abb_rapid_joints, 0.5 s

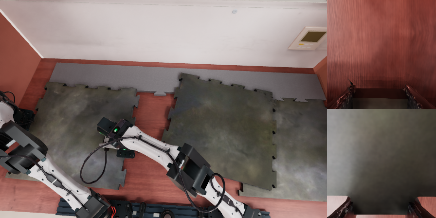R joints 61 140 121 -66 0 -26, 236 182 40, 3 7 -100, 100 -4 3, 44. L joints 50 139 116 -54 -9 -36, 318 671 40, 4 28 -96, 100 -4 3, 44. Camera 43 17 832, 45 3 -89, 6 -100 -1
T_ROB_R: MoveAbsJ [60.9,140.1,120.8,-66.4,0.5,-26.0], vmax, fine, tool0;
T_ROB_R: g_MoveTo 44.5;
T_ROB_L: MoveAbsJ [50.0,138.6,116.2,-54.3,-9.1,-36.4], vmax, fine, tool0;
T_ROB_L: g_MoveTo 43.9;

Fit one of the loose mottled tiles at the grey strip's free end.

T_ROB_R: MoveAbsJ [60.6,142.5,121.9,-65.4,2.0,-28.4], vmax, fine, tool0;
T_ROB_R: g_MoveTo 0.0;
T_ROB_L: MoveAbsJ [51.6,140.0,116.3,-54.7,-6.3,-36.9], vmax, fine, tool0;
T_ROB_L: g_MoveTo 0.0;
